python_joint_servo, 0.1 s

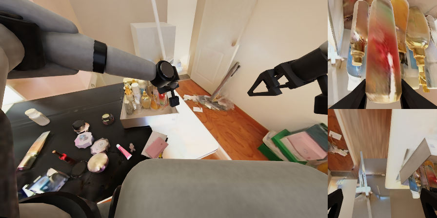R joints -67 114 -40 -143 -75 -59 4, 350 -250 313, 42 19 -89, -41 91 0, 89. L joints -90 37 -91 -112 -44 20 -74, 530 78 186, 59 32 -74, -48 88 0, 36. Torso joints 582. Base. Camera 62 60 508, 70 1 -71, 2 -100 1
right.servo_j([-1.172, 1.983, -0.695, -2.498, -1.309, -1.034, 0.068])
right.gripper.move(0.089)
left.servo_j([-1.570, 0.644, -1.593, -1.947, -0.771, 0.354, -1.291])
left.gripper.move(0.036)
torso.move(0.582)
base.move(0.000, 0.000, 0.000)

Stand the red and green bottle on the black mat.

left.servo_j([-1.628, 0.725, -1.614, -2.055, -0.760, 0.364, -1.297])
left.gripper.move(0.030)
base.move(0.000, 0.000, -0.001)
